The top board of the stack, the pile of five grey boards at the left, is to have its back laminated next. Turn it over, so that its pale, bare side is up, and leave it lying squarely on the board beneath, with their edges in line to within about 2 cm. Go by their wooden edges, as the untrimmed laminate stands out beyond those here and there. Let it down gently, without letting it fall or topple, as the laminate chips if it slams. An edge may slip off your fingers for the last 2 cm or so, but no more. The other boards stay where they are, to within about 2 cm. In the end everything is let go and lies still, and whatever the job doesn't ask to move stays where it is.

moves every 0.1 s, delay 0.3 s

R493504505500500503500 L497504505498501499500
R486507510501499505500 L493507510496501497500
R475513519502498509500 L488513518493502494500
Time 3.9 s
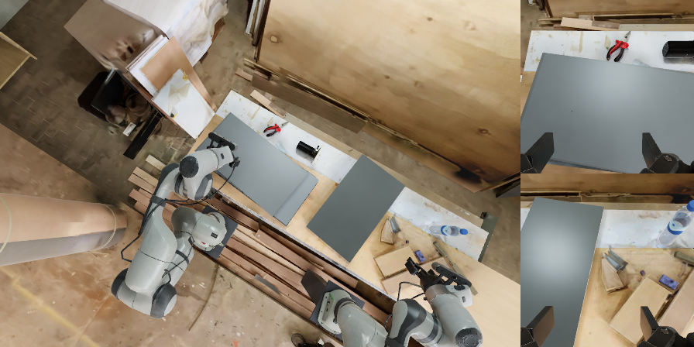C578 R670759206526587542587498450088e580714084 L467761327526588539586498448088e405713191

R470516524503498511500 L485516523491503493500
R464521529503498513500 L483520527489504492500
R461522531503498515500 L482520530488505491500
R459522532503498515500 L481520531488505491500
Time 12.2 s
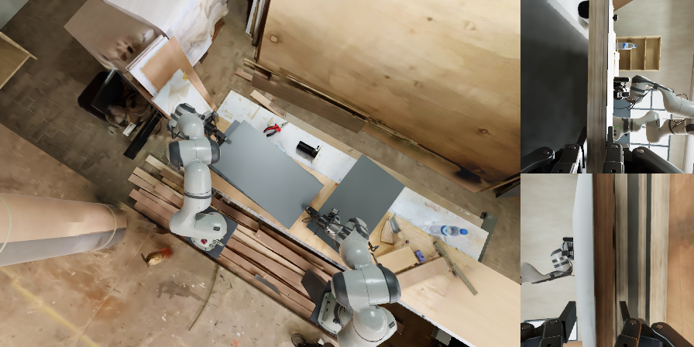C578 R562837272425516564512599490048e591713194 L459823361584513447511401494019e433736320

hold
hold
R500500500500500501460
R500501500500500501460
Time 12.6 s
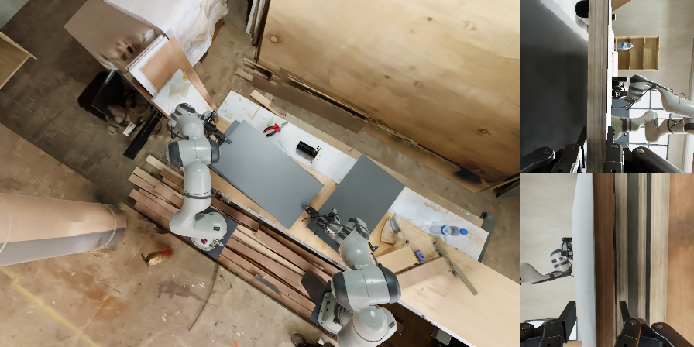C578 R562837272425516564512599490048e591713194 L459822360584512446510401494019e433735320

R500501500500500500460
R500501500500500500465
R499496502501500501475
R499495502501500501475
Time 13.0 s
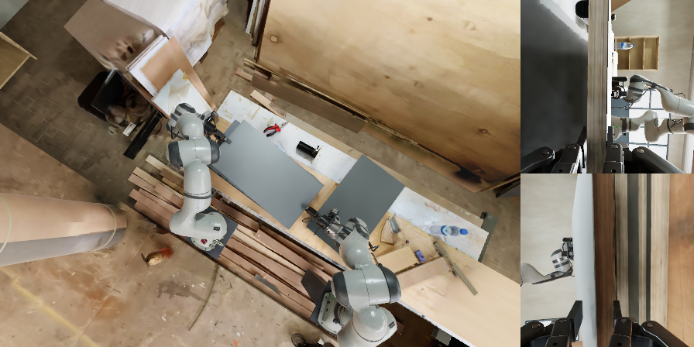C578 R562837272425516564512599489030e592713194 L459822360584512446510401494019e433735320

R499490501502500502475 L500498501500501499490
R500484501502500503490 L500497500500502498490
R502472499500500507490 L502493498495504499490
R505463497498501511490 L503491496489505501490
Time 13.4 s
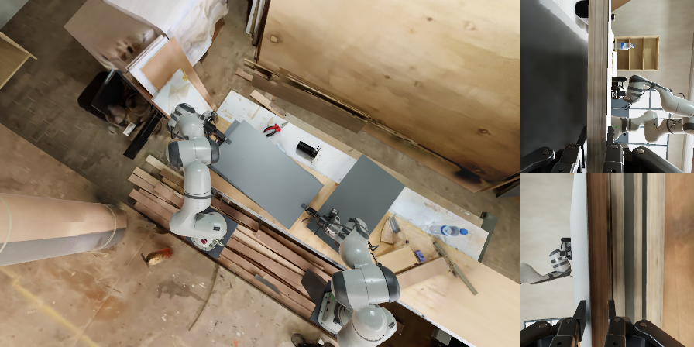C578 R562837272425516564512599489025e592713194 L459822360584512446510401494019e432735320

R504473499499501508490 L503493497492504501490
R505468497496501510477 L505487495490503503490
R506459494492500515478 L506479492485503506490
R512440491491500518479 L512462488482503507490
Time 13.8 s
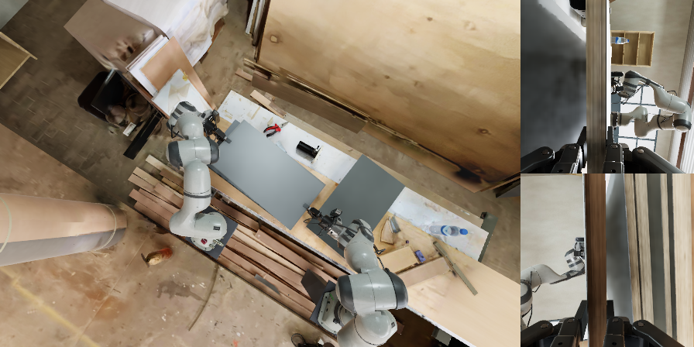C578 R564827271424509564502599489022e595709190 L459818360581507442510400502019e432737320

R516439491489500516490 L515457486483503509490
R514447490486499513490e532468447 L514454486484502511490
R512448491486499513490 L512453486485501512490
R511455493486500513490 L511460489485501512490
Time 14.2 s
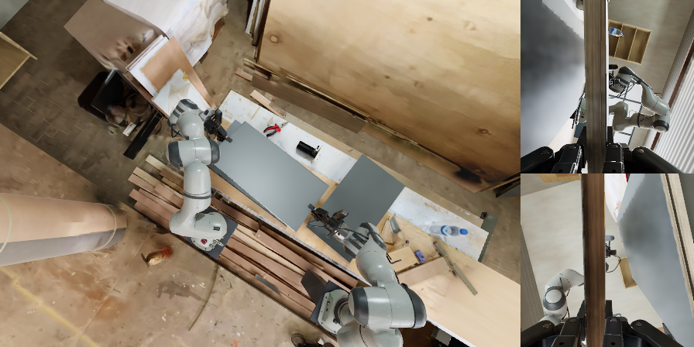C578 R567809268423501564482596477020e603700180 L462808357579501438519404522019e433733319

R509465494485500513490 L510468491485500512490
R504482498481500516490 L505487496481500515490
R501493501478500518490 L502498499478499518490
R499500502474500522490 L501502501473500522490
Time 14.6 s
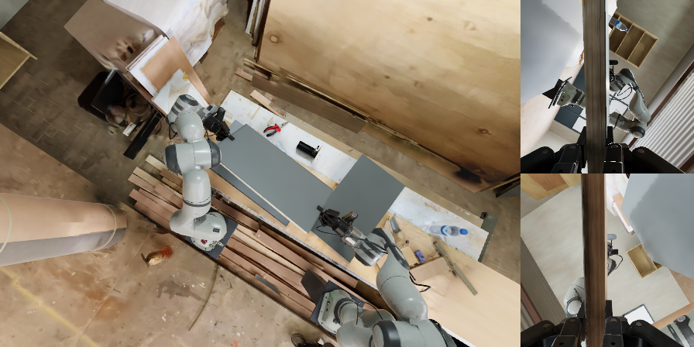C578 R573791265423500564465583457020e614690161 L467789352577500436535417542020e436721312

R499499502470500526490 L502501502470500525490
R499497503469500528490 L502499502468500527490
R500497503468501528490 L502499502468500527490
R500497503468501528490 L502500502468500527490
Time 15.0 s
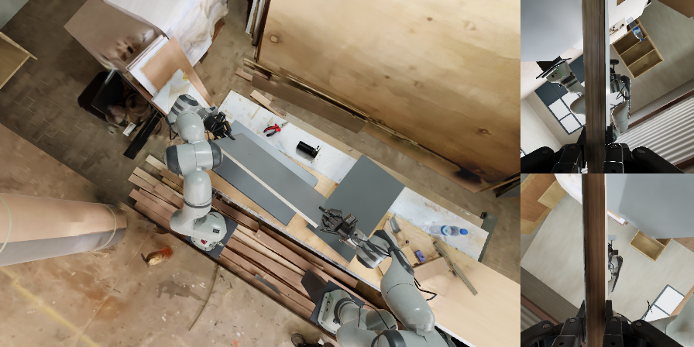C578 R573788264423501563445550432020e616688156 L467787351577500436555451567019e438720311

R500496503468501527490 L502501502467500527490
R500496503468501527490 L502500502468499527490
R500496503469501527490 L501500501469499526490
R500496503473500523490 L501499501473500523490
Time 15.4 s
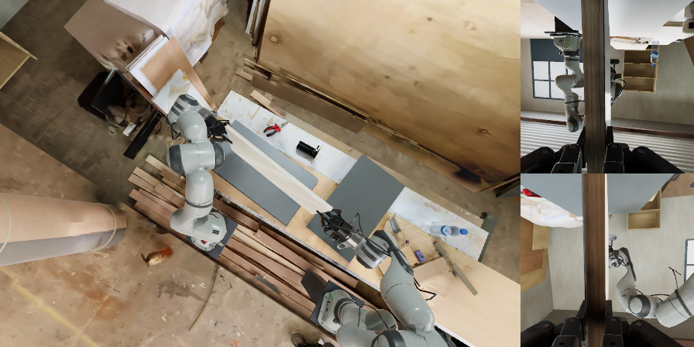C578 R573789264423500563437488423020e616688156 L468787351577500436563512577019e440721311

R500496503476500521490 L502500502476500520490
R490502513481500516490 L491507510480500516490
R480509521485500513490 L480513518484499512490
R481509520492500508490 L481512517491499507490
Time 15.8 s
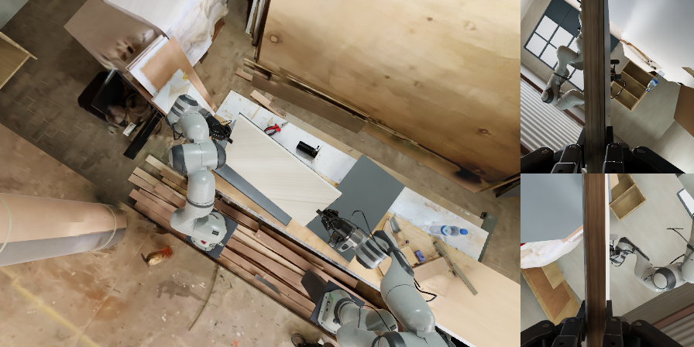C578 R573788264423500563451436440020e616688156 L467787351577500437549564560019e441722312

R483512519494500506490 L484513516493499505490
R486513517492501508490 L488514516492500507490
R479519523490500509490 L480521520490499508490
R483513517494500505490 L483516514494499504490
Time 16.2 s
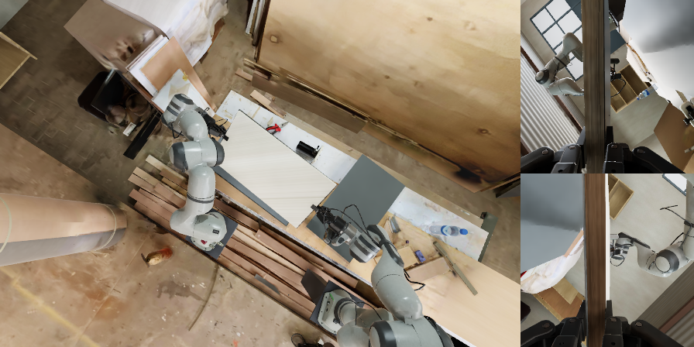C578 R567792269422501563463419454019e611691163 L461792356578499438537581546019e438730317

R486512516495500505490e493510520 L487514513494499503490
R487514515492501507490 L490516514491500506490
R482524521491500508490 L483527518490499507490
R484519517494500506490 L484522514493498504490
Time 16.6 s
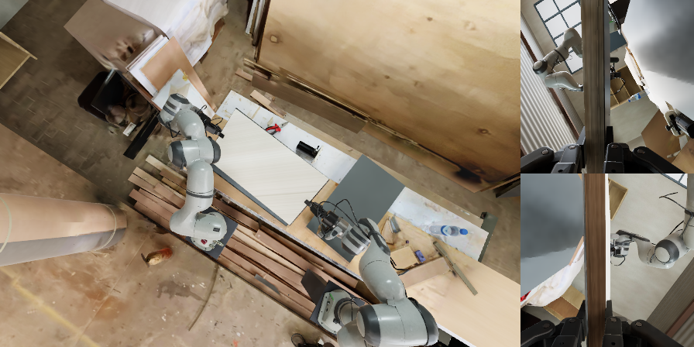C578 R560799275422501562470412464019e604695174 L453799362579499439529589537019e432739321

R486515514494500506490 L488518512493499504490
R488515513492501507490 L491520513492499506490
R485522517490500507490 L486531515491498507490
R487517514493500505490 L487525511493498504490
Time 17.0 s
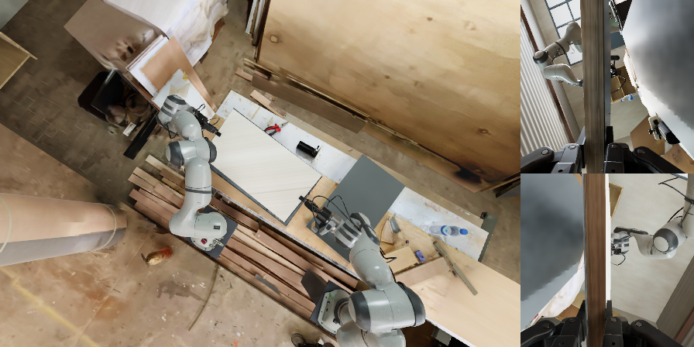C578 R554808281422501562478406475019e600701183 L447807367580499441521594526019e426750324

R490512512493501504490 L492522510493499505490
R492510510490501505490 L495524510491499507490
R491515512489501505490 L493532510491498507490
R490513511489501504490 L491533508492497505490
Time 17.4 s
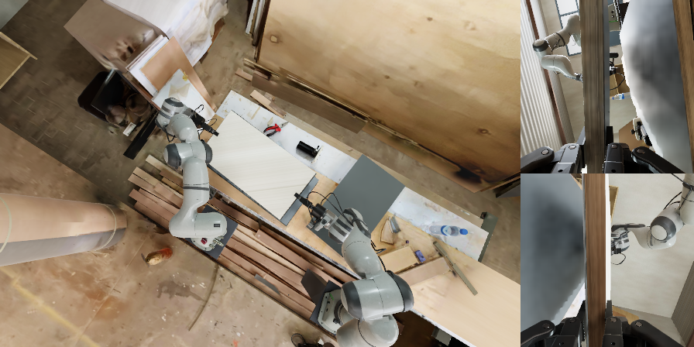C578 R549816286421503562486402486019e597707189 L442817371582498443512598515019e419760325

R492508509490501503490 L495529507493498505490
R496502506493501500490 L501523505496499504490
R498501504496501499490 L503521503
R497500502 L503516502
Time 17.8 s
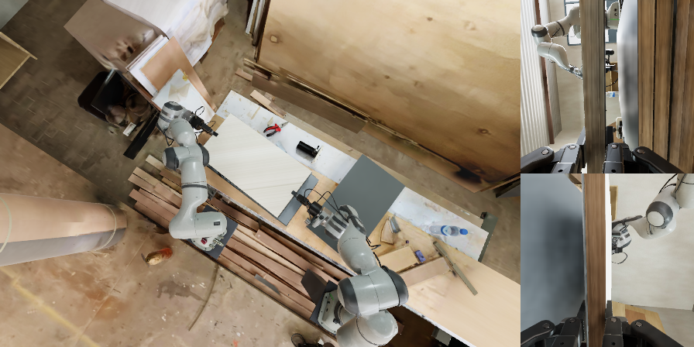C578 R546822289422508562492400502020e595709191 L438829374584499445503600502019e413771324

R497499501499500500490 L502511502
R497498502 L502508502
R498498502 L502506502
R498497502 L502505502500500501528
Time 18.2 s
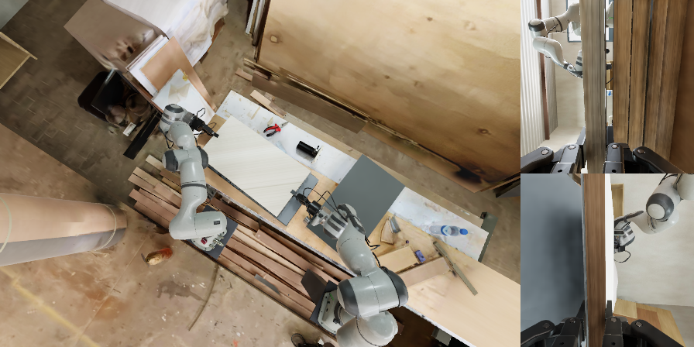C578 R545823290422512562490401507020e595709191 L438835375584499446501600499020e411777323

R498497501 L502505502500500501528
R499497501 L502505501501500501528
L502503500500500500521
R504499497 L497506505501497503512
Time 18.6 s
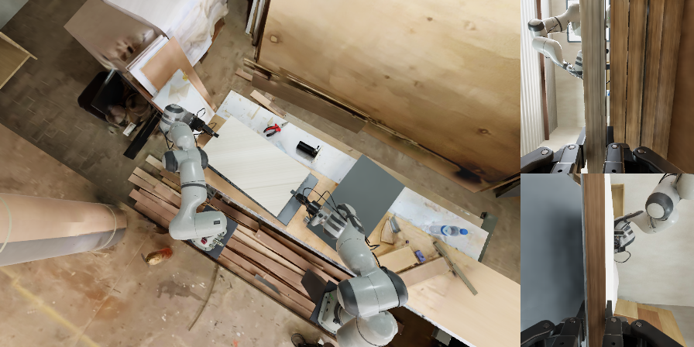C578 R545823290422513562490401508020e595709191 L438835375584499446500600499024e410779323

R509500493 L492505508502496504500
R514501489 L485500512504495505500
R518503487 L483498512504496506500
R517503487e512496499 L486497510504498507500
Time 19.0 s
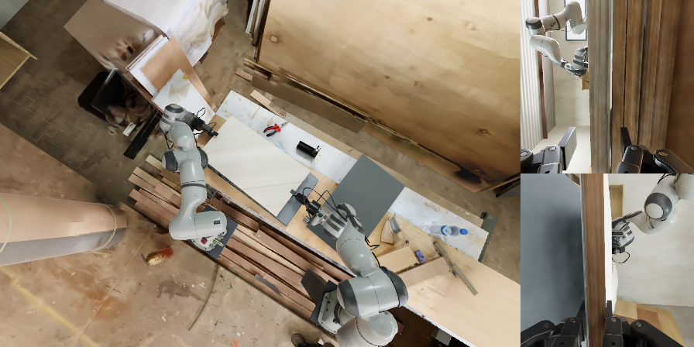C578 R545823290422512562491401508020e595709190 L438836376585501447499600500048e410778322

R516504488e512496499 L490495507504500508500
R515504488 L491489506505501508540
R514505489 L490485505505501508540
R508504493499500499522 L490480503504501508538
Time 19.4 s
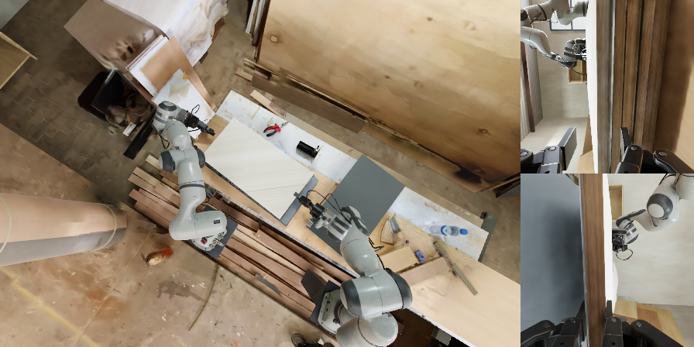C578 R550823286422512562491401508020e597708190 L431834381587511451491599505048e408774322

R505504497499500498522 L491478503505501509529
R501505499496500495522 L493472502506501509520e512458499
R500505500495500493513 L494472501505502509511e512460497
R499502500496500494500 L495482499503502506500
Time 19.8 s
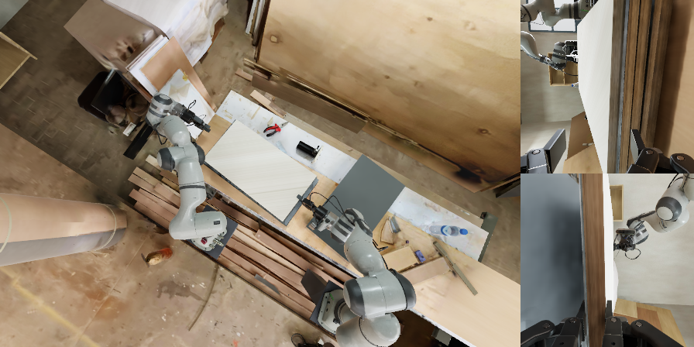C578 R554825283422512561491401508024e600707190 L427826383584523451480597511073e410763323

R500501501496500495500 L496488499503502504500
R500505500495500495500 L498490499503501504500
R500506500495500494500 L497485500503502505500
R500502500497500495500 L498486499503502505500
